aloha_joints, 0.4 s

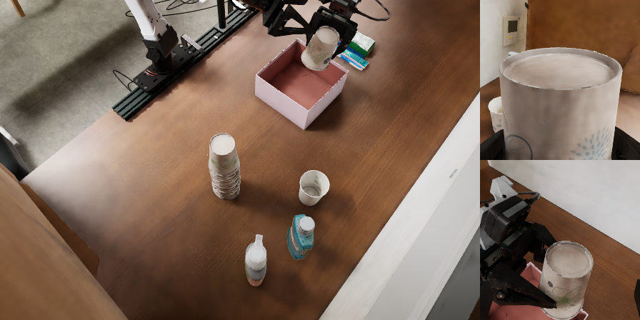R joints 13 71 69 -26 -23 -17, 363 -104 346, 71 55 -45, 64 -76 8, 92. L joints -23 111 62 46 53 -8, 406 -69 250, 24 -97 -2, -95 -24 17, 65. Camera 665 -661 871, -30 35 -89, 76 65 0
[-0.399, 1.936, 1.089, 0.810, 0.929, -0.136, 0.68, 0.221, 1.234, 1.205, -0.451, -0.400, -0.290, 0.96]

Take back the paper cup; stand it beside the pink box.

[-0.396, 1.943, 1.096, 0.814, 0.944, -1.176, 0.62, 0.381, 1.035, 0.721, 0.051, -0.073, -0.057, 0.96]
